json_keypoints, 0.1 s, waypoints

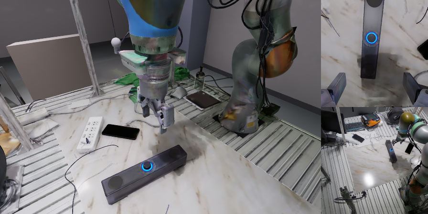R 520 -11 230, 1 0 -100, 0 -100 0, 88. Camera 731 317 574, -47 -66 -58, -81 58 0
{"arm": {"points": [518.7, -11.0, 350.3, 519.9, 42.3, 230.1, 520.4, -65.3, 230.6]}}

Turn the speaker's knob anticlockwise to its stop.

{"arm": {"points": [520.6, -10.6, 345.3, 523.1, 24.8, 225.1, 521.0, -47.1, 225.4]}}
